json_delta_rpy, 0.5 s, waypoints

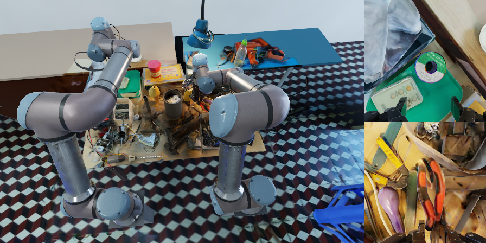R 568 -125 66, -7 -5 -100, -51 86 0, 26. L 727 306 204, 7 -10 -99, 77 -63 12, 68. Camera -118 30 1006, 50 -3 -86, -8 -100 -1

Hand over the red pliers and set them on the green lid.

{"right": {"position": {"x": -4.4, "y": 7.3, "z": 21.1}, "rotation": {"roll": 0.0, "pitch": 0.3, "yaw": -4.2}, "grip": 0.01}, "left": {"position": {"x": -26.6, "y": -27.2, "z": 6.5}, "rotation": {"roll": -4.1, "pitch": 0.7, "yaw": 7.0}}}
